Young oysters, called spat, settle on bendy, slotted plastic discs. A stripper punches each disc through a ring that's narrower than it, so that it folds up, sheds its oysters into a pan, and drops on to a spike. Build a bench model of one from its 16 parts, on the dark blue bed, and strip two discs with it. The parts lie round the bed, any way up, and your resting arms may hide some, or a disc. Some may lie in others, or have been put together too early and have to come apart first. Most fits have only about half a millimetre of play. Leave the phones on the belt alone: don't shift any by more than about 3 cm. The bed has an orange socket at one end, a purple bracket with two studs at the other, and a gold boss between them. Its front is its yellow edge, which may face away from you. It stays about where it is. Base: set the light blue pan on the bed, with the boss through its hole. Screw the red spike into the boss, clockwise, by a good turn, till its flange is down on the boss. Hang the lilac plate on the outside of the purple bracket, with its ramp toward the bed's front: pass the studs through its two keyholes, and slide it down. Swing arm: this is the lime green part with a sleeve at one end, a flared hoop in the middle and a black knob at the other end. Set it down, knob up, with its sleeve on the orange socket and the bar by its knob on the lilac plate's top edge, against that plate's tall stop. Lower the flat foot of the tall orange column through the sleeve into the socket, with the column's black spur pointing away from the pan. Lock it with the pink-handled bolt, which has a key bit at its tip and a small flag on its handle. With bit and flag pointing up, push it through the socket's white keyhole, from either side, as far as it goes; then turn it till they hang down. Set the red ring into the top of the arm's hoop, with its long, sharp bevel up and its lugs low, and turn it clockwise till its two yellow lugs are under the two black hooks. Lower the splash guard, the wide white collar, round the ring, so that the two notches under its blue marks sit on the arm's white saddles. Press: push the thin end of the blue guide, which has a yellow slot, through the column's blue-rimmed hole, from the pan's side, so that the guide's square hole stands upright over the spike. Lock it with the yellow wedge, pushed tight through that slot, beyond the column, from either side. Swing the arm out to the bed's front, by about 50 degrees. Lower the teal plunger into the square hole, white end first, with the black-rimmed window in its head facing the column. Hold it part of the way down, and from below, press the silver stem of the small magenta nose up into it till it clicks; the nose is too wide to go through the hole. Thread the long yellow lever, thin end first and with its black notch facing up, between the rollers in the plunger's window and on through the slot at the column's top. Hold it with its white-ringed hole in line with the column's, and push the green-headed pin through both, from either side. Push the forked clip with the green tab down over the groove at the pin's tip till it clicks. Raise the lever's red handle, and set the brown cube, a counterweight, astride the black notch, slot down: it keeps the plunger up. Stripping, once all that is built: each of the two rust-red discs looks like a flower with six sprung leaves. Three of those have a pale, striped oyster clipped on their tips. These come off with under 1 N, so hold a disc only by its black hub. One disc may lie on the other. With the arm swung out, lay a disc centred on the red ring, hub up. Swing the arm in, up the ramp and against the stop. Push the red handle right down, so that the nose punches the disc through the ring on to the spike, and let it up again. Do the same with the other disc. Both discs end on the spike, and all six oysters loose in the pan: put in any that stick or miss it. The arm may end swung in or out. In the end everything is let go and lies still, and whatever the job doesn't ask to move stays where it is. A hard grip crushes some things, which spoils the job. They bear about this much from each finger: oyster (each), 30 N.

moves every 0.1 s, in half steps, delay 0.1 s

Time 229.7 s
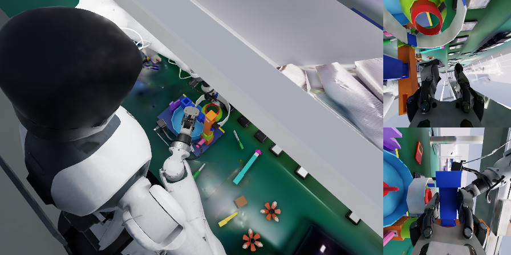C569 R504733357527501596500400501043e513719223 L534731363552580470568481570035e448623371

R514500488
R511500488
R507500493
R505500494
